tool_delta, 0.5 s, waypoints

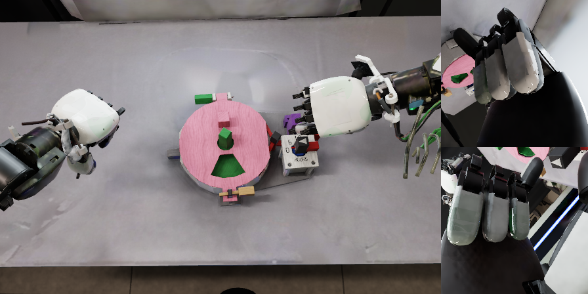R 159 703 287, -16 97 -18, 98 17 4, 37, tips 32 101 74, 36 42 79, 25 72 2, 41 69 -11, 56 66 -23. L -257 703 239, 26 93 -26, 40 14 91, 27, tips 29 -100 74, 32 -51 80, 11 -76 7, 25 -76 -5, 41 -76 -18. Camera 856, -3 94 33, 100 3 0

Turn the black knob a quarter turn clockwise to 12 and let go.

R486481532500500500506t500499500i500500500m500500500 L501500500500500500507t500501500i500499500
